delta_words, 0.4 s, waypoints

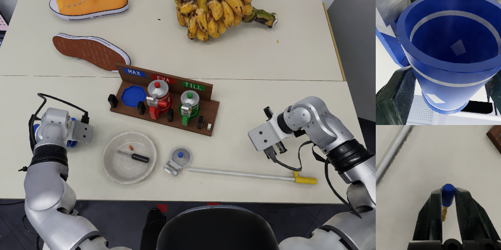R 183 597 216, -36 93 -1, -48 -18 86, 13. L -380 641 241, -47 88 12, -4 11 -99, 62. Camera 678, 0 92 39, 100 0 0

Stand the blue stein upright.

R right 59 down 23 away 1 tipaway 10 ccw 21 tipright 18 close 13 L down 1 near 2 tipaway 0 close 41
